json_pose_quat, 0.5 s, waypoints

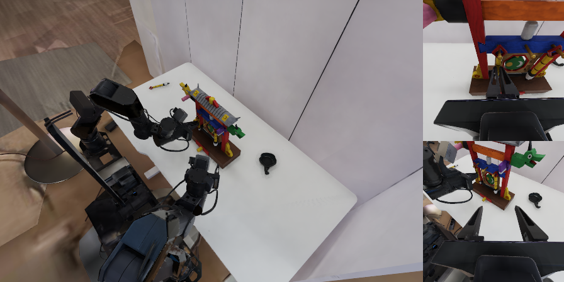R 260 -177 213, 73 56 -39, 61 -80 -1, 69. L 381 43 139, 97 -1 -26, -1 -100 1, 8. Camera 30 -471 900, 37 43 -82, 76 -65 0
{"right": {"position": [0.260, -0.177, 0.213], "rotation": [0.179, -0.792, -0.265, -0.520], "gripper": 0.069}, "left": {"position": [0.381, 0.043, 0.139], "rotation": [0.006, 0.794, -0.001, 0.608], "gripper": 0.008}}

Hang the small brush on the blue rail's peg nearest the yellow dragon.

{"right": {"position": [0.262, -0.179, 0.214], "rotation": [0.178, -0.792, -0.265, -0.521], "gripper": 0.070}, "left": {"position": [0.386, 0.043, 0.133], "rotation": [0.003, 0.793, 0.004, 0.610], "gripper": 0.000}}
